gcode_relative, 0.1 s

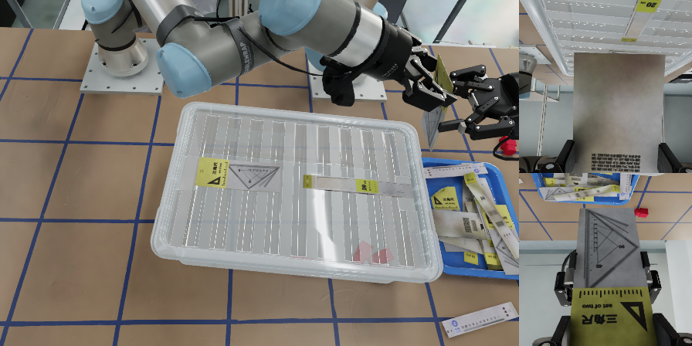R 481 336 446, 0 91 -42, -100 0 -1, 74. L 480 359 380, 1 -94 -33, 100 1 0, 73. Camera 870 7 830, -49 6 -87, 2 100 6

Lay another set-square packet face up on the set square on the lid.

T1 G91 G1 X0.0 Y0.0 Z0.0 A0.0 B0.0 C0.0 S61.6
T2 G91 G1 X-0.2 Y4.3 Z1.5 A0.0 B-0.2 C0.0 S87.8
